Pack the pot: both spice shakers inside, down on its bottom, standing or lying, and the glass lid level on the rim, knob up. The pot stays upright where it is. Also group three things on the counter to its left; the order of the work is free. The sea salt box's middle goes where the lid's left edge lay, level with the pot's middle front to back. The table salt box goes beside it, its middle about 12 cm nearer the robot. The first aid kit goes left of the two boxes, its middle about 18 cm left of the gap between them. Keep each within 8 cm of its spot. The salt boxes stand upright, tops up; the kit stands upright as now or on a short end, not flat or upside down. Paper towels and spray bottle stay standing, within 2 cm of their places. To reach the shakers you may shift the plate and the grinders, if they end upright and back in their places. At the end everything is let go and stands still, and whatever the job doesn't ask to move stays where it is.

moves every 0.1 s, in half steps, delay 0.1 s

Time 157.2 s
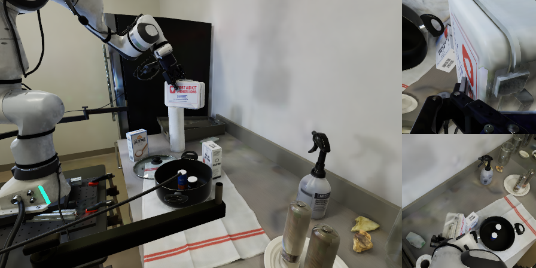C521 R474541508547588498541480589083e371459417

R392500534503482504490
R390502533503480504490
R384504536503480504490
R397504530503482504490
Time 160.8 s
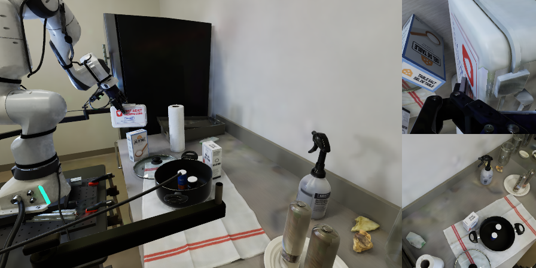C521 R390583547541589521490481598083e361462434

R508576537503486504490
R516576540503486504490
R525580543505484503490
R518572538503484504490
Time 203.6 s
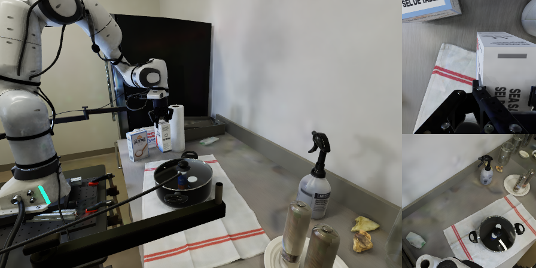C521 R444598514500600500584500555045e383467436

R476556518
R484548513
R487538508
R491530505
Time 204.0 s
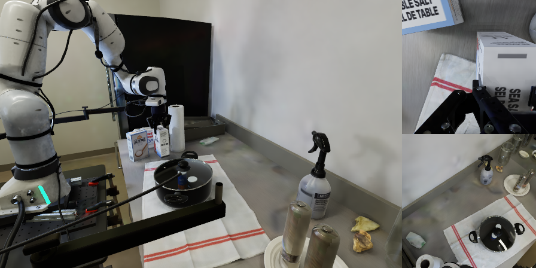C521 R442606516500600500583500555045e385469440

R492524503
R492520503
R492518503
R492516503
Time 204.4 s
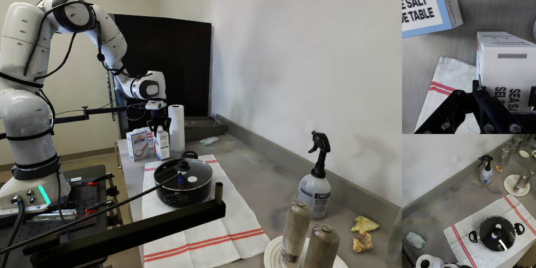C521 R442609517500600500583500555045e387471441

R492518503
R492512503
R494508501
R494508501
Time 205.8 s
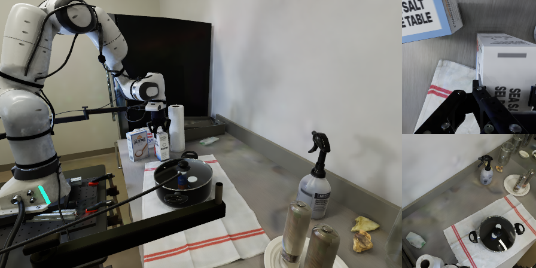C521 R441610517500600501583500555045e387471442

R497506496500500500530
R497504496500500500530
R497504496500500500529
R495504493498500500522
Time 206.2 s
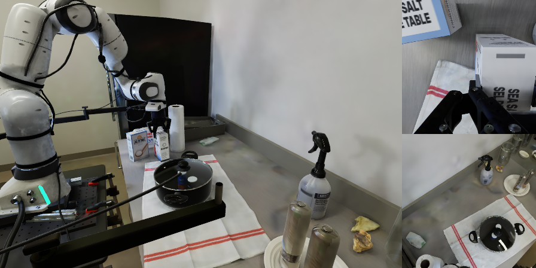C521 R441610518501600502583499555066e387471442

R495476493498500500513
R497446492
R492400489
R485360480
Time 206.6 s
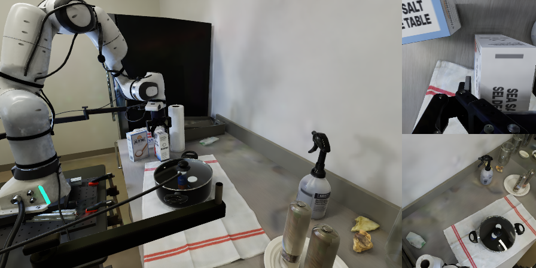C521 R442607518501600502583498555074e385469440

R477334469
R468322462
R468370464
R469420470497500507500
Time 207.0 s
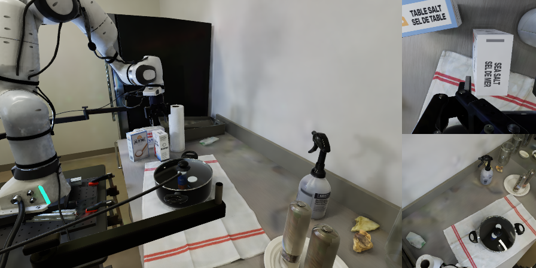C521 R441585516504600502583496555074e378464432

R472468476497500509500
R477496483497500509500
R480502489497500509500
R483498492499500508500
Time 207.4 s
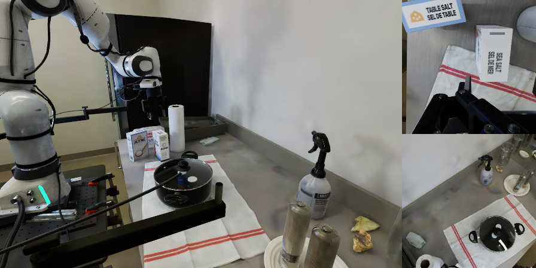C521 R440582514503600501583497555074e374461427

R487494496499500506500
R491492497
R496492499
R498492500
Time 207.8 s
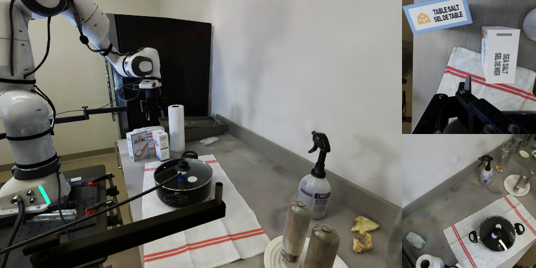C521 R438582513500600500584499555074e374461427

R500492500
R502496502
hold
hold
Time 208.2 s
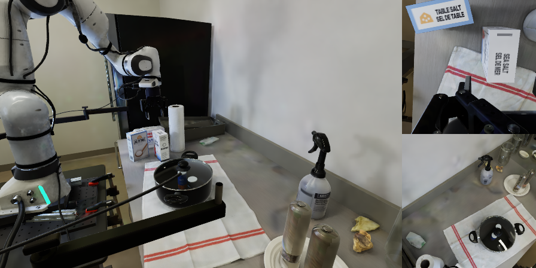C521 R438581513500600501583499555074e374461427

hold
hold
hold
hold
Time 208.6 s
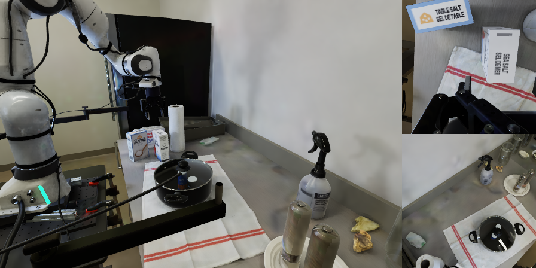C521 R438581513500600501583499555074e374461427

hold
hold
hold
hold
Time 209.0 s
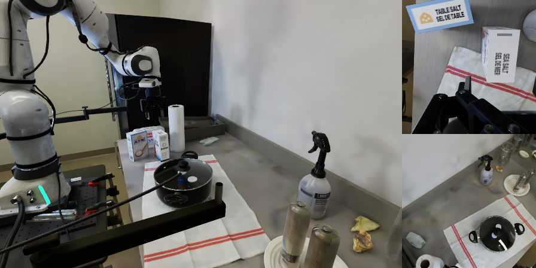C521 R438581513500600501583499555074e374461427

hold
hold
hold
hold
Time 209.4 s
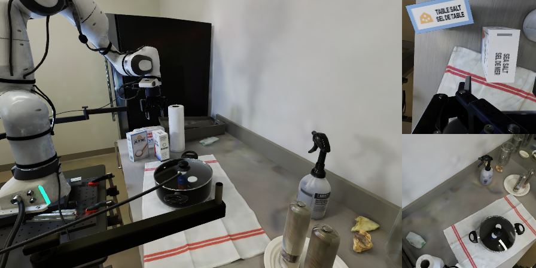C521 R438581513500600501583499555074e374461427

done
